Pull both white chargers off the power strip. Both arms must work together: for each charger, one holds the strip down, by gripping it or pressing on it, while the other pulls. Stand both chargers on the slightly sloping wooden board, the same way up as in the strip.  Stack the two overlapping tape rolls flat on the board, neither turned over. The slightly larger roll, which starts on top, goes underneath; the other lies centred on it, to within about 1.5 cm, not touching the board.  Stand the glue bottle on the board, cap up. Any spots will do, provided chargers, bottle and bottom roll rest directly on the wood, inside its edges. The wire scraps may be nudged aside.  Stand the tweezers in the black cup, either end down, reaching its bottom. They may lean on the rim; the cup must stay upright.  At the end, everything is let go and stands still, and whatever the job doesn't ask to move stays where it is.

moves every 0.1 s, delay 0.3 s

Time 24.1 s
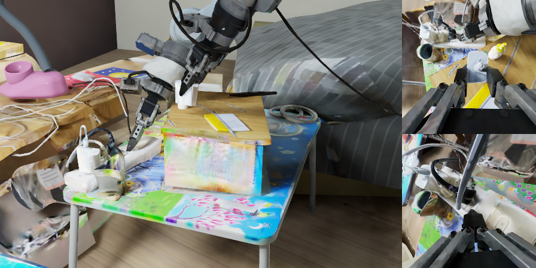C523 R467609478456577454495550587000e576502521 L498576475453585524553506585026e539481372

R504507501 L502504500
R504507502
R504507502
R505507502
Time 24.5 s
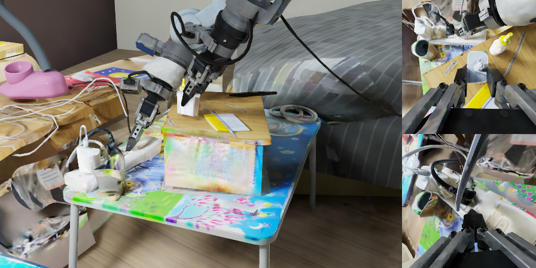C523 R467609478456577453495550587000e576502521 L498580475453585524553506584026e539484372

R505507502
R505507501
R505507501
R505507501
R505507501
R505507501
R505507501
R505507501
R505507501 L500500501500500500520
R505507501 L500500501500500500520
R505507501 L500500500500500500518
R505507501 L500500500500500500506
R505507501
R505507501
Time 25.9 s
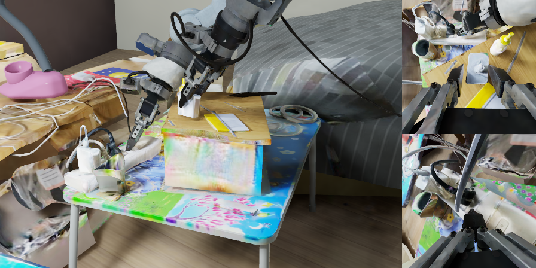C523 R467609478456577453495550587000e576502521 L498580475453585524553506585042e539484372

R505507501
R505507501
R505507501 L497486502
R505507501 L493472504
R505507501 L473467497501498500500
R505507501 L457473488501497500500
R505507501 L442487475501495499500
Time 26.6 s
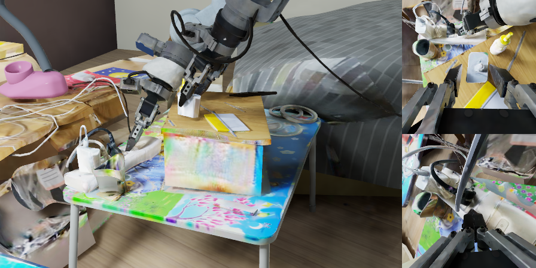C523 R467609478456577453495550587000e576502521 L498578475454586523553506584045e539483372

R505507501 L438496471502494499500
R505507501 L435502467502493499500
R505507501 L438506468501493498500
R505507501 L447520475501495498500
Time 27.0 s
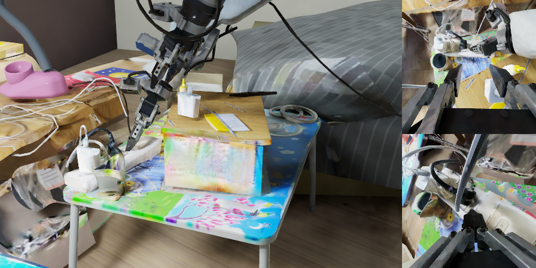C523 R467609478456577453495550587000e576502521 L482570471454586524551503586045e540479369

R505507501 L454532482501496499500
R505507501 L470548490
R505507501 L477553495e496521527
R505507501 L486545498e497515524
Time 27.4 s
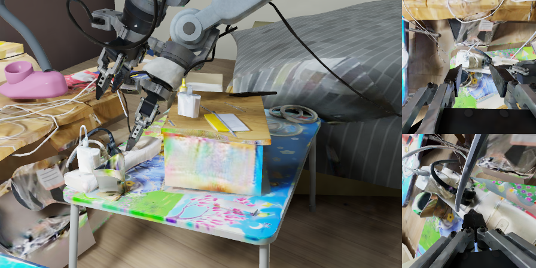C523 R467609478456577453495550587000e576502521 L460573461454586523545500589045e540482370

R505507501 L489532496
R505507501 L492514496
R505507501 L497506498
R505507501
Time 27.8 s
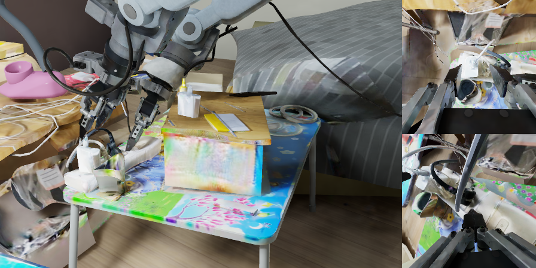C523 R467609478456577453495550587000e576502521 L452591460455586522544500590045e538489378

R505507501
R505507501
R505507501
R505507501
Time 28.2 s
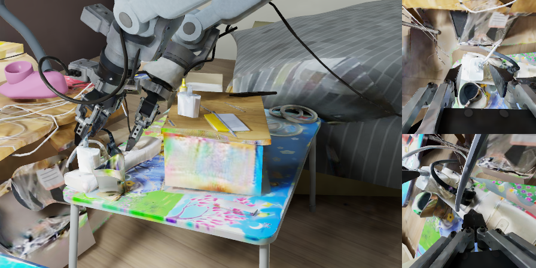C523 R467609478456577453495550587000e576502521 L450593459455586522543500590045e538491380

R505507501
R505507501
R505507501
R505507501
R505507501
R505507501
R505507501 L500510501500499500500
R505507501 L500520501500498500500
R505507501 L502525501
R505507501 L501522499
R505507501 L499514498
R505507501 L499510498
R505507501 L499504500e499497506
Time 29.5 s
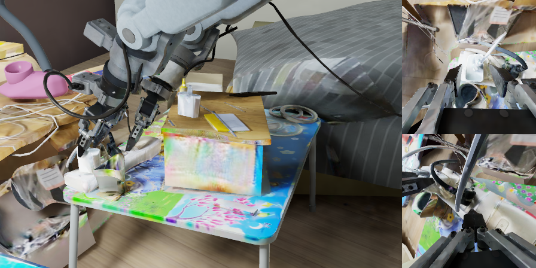C523 R467609478456577453495550587000e576502521 L451601460454586521542500591045e539495383

R505507501 Le499495505
R505507501 L498498500
R505507501 L497497499
R505507501 L498498500
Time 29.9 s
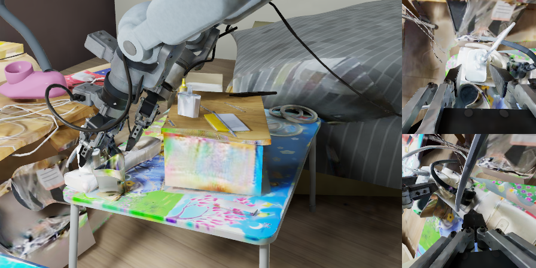C523 R467609478456577453495550587000e576502521 L451605460455587521542500591045e539496384

R505507501 L498498500
R505507501 L499498500
R505507501 L499498501
R505507501 L499498500
R505507501 L499498500
R505507501 L499498500
R505507501 L499498500
R505507501 L499498500
R505507501
R505507501
R505507501
R505507501
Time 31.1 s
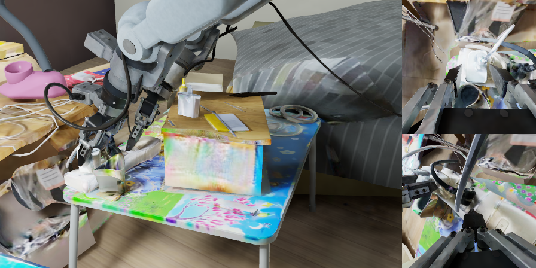C523 R467609478456577453495550587000e576502521 L451604460454586521542500591045e539496385

R505507501 L500500499500500500460
R505507501 L500500500500500500460
R505507501 L500500500500500500466
R505507501 L500500500500500500475
R505507501 L500500500500500500475
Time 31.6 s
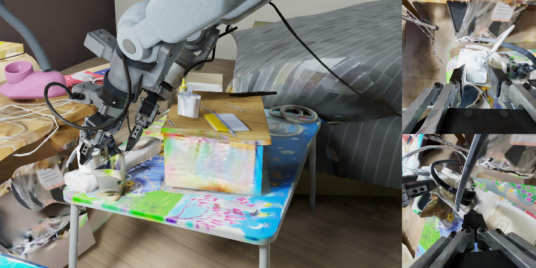C523 R467609478456577453495550587000e576502521 L451604460454586521542500591030e539495385

R505507501 L500500500500500500475
R505507501 L500498500
R505507501 L500496500
R505507501 L499492500
R504507502 L499489501
R504507502 L498481502
R505508503 L497474502
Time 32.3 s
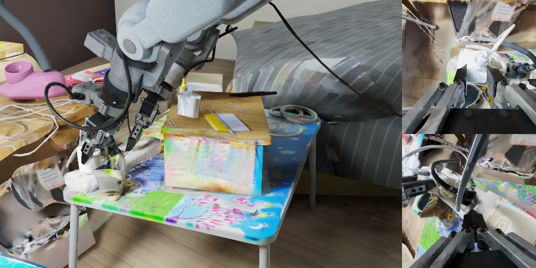C523 R467609478456576453495550586000e576502521 L451604459455587521542500591027e538495384

R506509503 L496478503e499484499
R505507501 L496487504e499489503
R505507501
R505507501 L502501502
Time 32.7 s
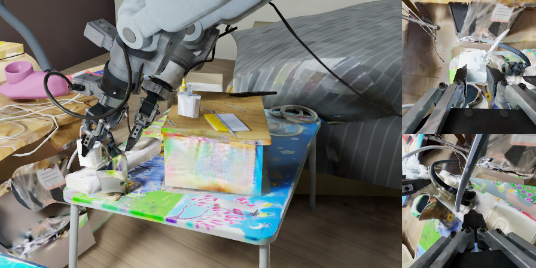C523 R467609478456577453495550587000e576502521 L451598459455587521542500591027e538492383

R505507501 L501500502
R505507501 L500500502
R505507501
R505507501
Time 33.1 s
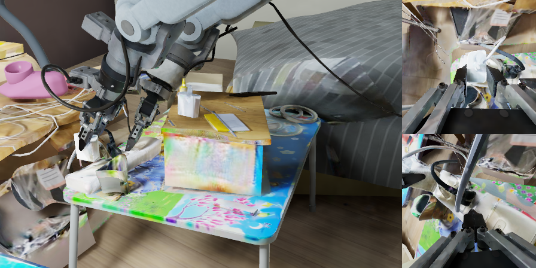C523 R467609478456577453495550587000e576502521 L450597459454586521542500591027e538490383

R505507501
R505507501
R505507501
R505507501
R505507501
R505491507 L503485499
R506475512 L506471497
R507456526 L509450496
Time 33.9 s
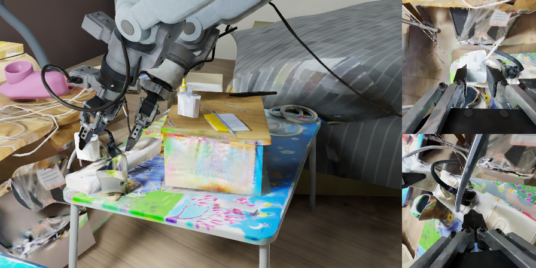C523 R467609478456577453495550587000e577501522 L450597460454586521542500591027e538489382

R508444535 L514439497
R512443542 L529450501500500501490
R515445542e525463539 L542466505
R522456542502497501514e528467536 L561489508499502501490
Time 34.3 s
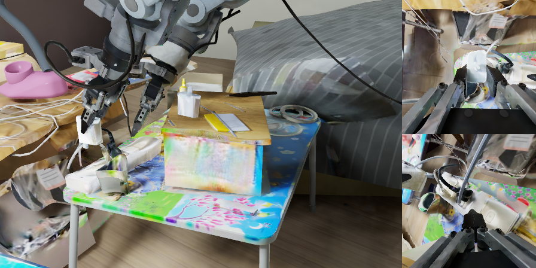C523 R470599486457578454496549587000e579493530 L453584457455587520541501591027e539482377

R526463543503495502506 L568497509499502502490
R537478543506491502506 L574503510
R544489546509488503500 L574504509498502500490
R549497546509486503506 L565505506498502501490
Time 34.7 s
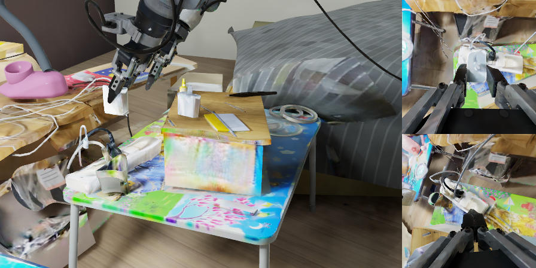C523 R478580504457578455493547588004e589478545 L469572458451585519540503592027e541474368

R549498546509486503506 L559507507e499515496
R549498547509486504509e532475518 L536514503e499521498
R550497547509486504506e533476516 L518521503
R551498548510486503508 L504517500
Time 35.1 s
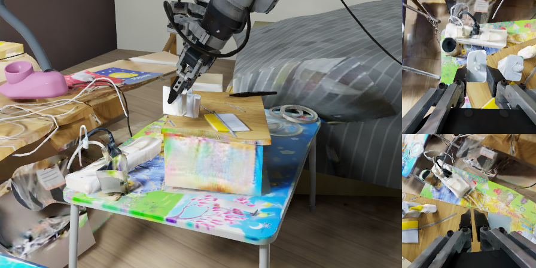C523 R496576523462582458475535590008e602468556 L495574460450585517541506591027e542474364

R550498548510487503505 L502512499
R549498547510487503508 L500506499
R549498547509487503506 L500503499
R550499544509486503509e545499516
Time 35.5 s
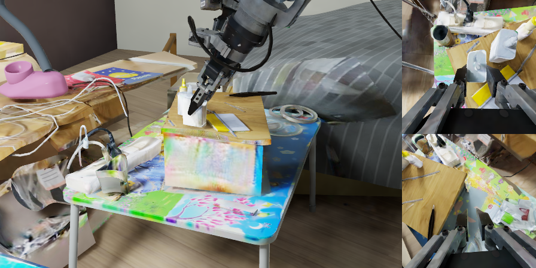C523 R516576542466586462455521587017e616461563 L502580461451585518542505591027e541479364

R550500541509486504506e548503516
R549507524506491504505
R550514511504494502500
R551523493501497500500
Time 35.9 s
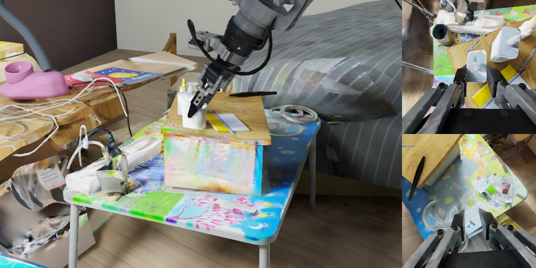C523 R536577562470590469437506578026e632458569 L502581461451585518542505591027e541480364

R548526484e548521509
R538522481e540522507
R526515483
R513507490
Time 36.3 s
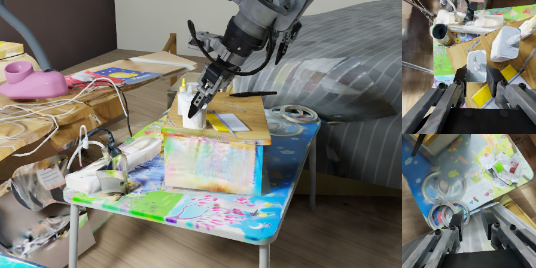C523 R556584566470591472432500573029e650461573 L502581461451585518542505591027e541480364

R510506493
R504502497
hold
hold
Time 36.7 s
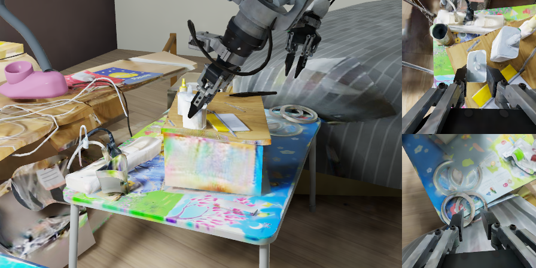C523 R567590561470591471432501573029e661467574 L502581461451585518542505591027e541480364

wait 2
L500500500500500501519
L500500500500500501519
L501501500499500500517
L501501500499500500506
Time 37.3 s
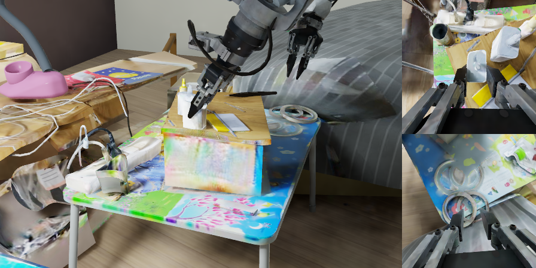C523 R567591560470591471432501573029e662467574 L502581461450585518542505591027e541480364

hold
hold
hold
hold
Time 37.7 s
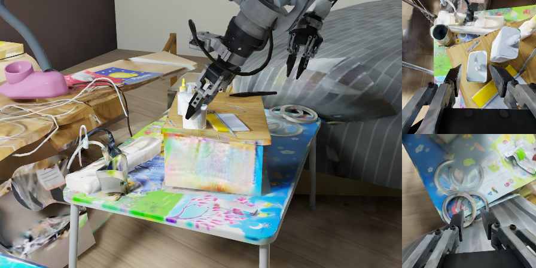C523 R567591560470591471432501573029e662467574 L502581461450585518542506591045e541480365

L501484500
L500467500
L502459513503495497500
L507463523505490494500
L514478538506485490495e492509529
L516489544507481487495e491521538
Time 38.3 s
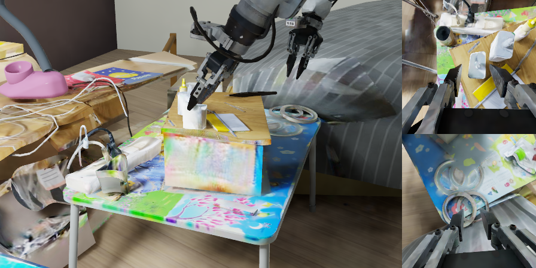C523 R567591560470591471432501573029e662467574 L503574461451586516540506591045e541477365

L520497548508479485492
L518497547507478485494
L518496547507479486492e498532541
L517497546507479486495e501540539
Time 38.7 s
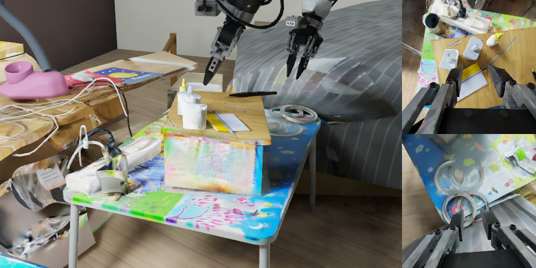C523 R567591560470591471432501573029e662467574 L510568475462592513518493598040e539480376

L521504546508479484494
L521506546508480485500
L520518542504488492500e510537538
L522529540501496497500e514540539
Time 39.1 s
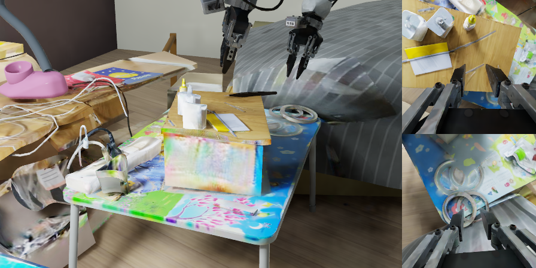C523 R567591560470591471432501573029e662467574 L519567493478597513486484598032e538492393

L525531531
L515522521
L503510509
L501504503e503506503
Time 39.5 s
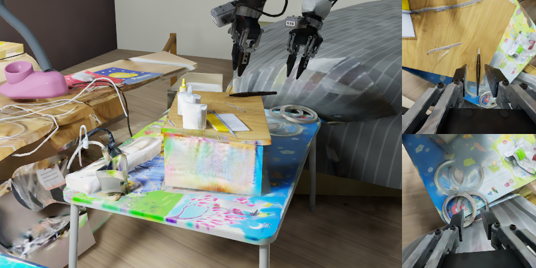C523 R567591560470591471432501573029e662467574 L528575510486598515471481594029e542503407

Le501505500
hold
hold
hold
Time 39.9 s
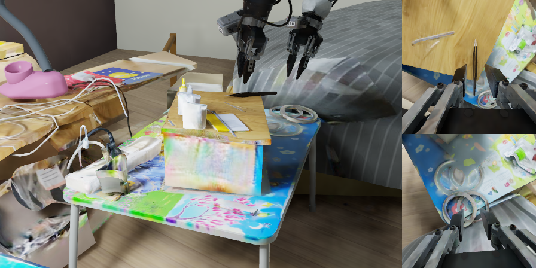C523 R567591560470591471432501573029e662467574 L530579513486598515470482594029e544507411

hold
L498507503500505500493
L495516506500510500493
L495522505500507500494
L495522503
L498517502e506515504
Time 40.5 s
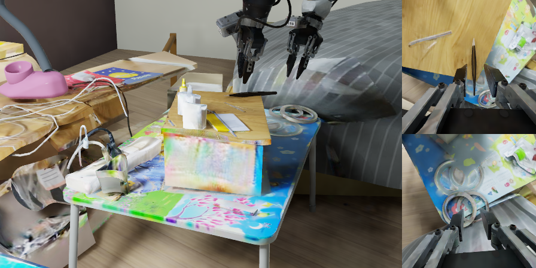C523 R567591560470591471432501573029e662467574 L530580515487598516476481595026e545508412

L499512501e506514503
L501506501
hold
hold
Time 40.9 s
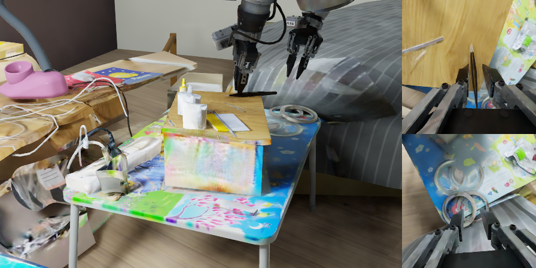C523 R567591560470591471432501573029e662467574 L528588516487598516480481596022e546512413

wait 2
L500501500500500500492
L500503500500500500492
L500503500500500500481
L501502499500500500485
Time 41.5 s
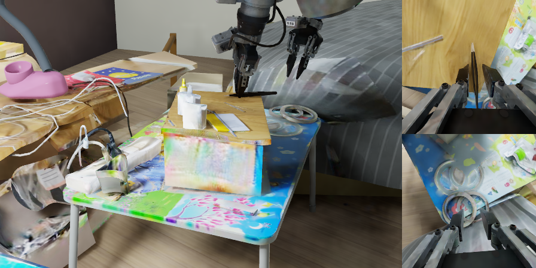C523 R567591560470591471432501573029e662467574 L528589516488598516479482596021e547514413

L500501499500500500492
L500501499500500500492
L500501499500500500493
hold
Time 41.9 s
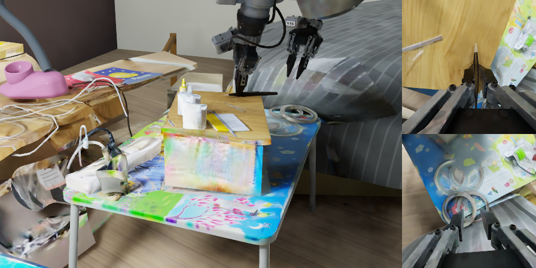C523 R567591560470591471432501573029e662467574 L528589516488598516479481596009e547514413

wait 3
R498514502504501503500 L500487499
R495527503508502505500 L500473499
R499533499508503504500 L493457493500502503493
R500531498508502504500 L488451486499504505492
R501519497504501502500e497508501 L480461468498507510493
R503508496e501506501 L474471456497510514493
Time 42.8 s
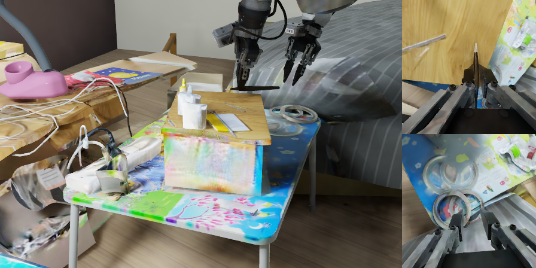C523 R565597562464591479434491575029e661469575 L528583515488598516480482596009e546511412

L472480446496511515492
L474479448496512515493
L475478448496512515493
L475478448496511515493e498469446
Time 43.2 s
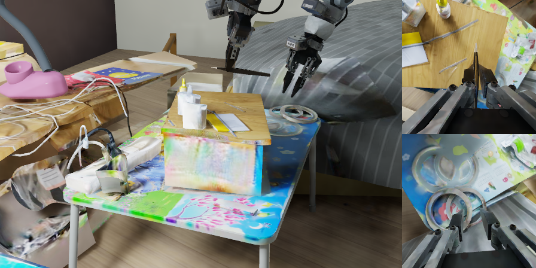C523 R565603562462591484435486575029e659471575 L519570500475596514492483598009e541503399

L474479448496511515493e502466445
L472479446495512516493
L476481450496511514493
L479483455496509512493
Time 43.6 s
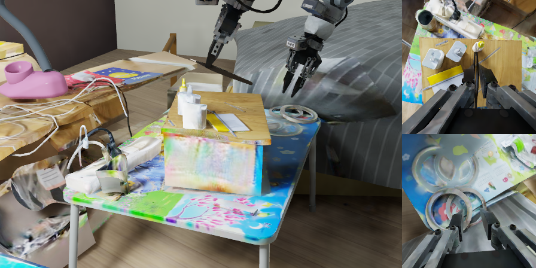C523 R565603562462591484435486575029e659471575 L507562479457589514511489599009e539495378

L485487468497507509493e512482465
L490491478498505506493e509483476
L495494489499503503493
L498497495
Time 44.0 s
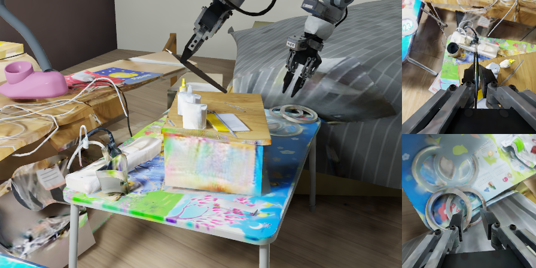C523 R565603562462591484436486575029e659471575 L496555460443581516525498597009e543488358

hold
hold
hold
hold
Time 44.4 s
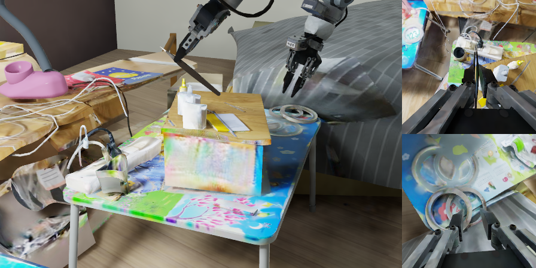C523 R565603562462591484436486575029e659471575 L495553456441579517529500596009e545485352

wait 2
L496501502501504504493
L492503503502509508493
L489508502502514512493
L487511503503518515493
L488513502503519515493
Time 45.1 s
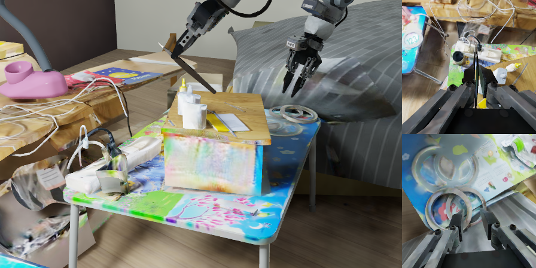C523 R565603562462591484436486575029e659471575 L493552457438575521533500594009e546485350

L488514501503518515493
L487513502503518515493
L485514501503518515493
L482514499503517515493
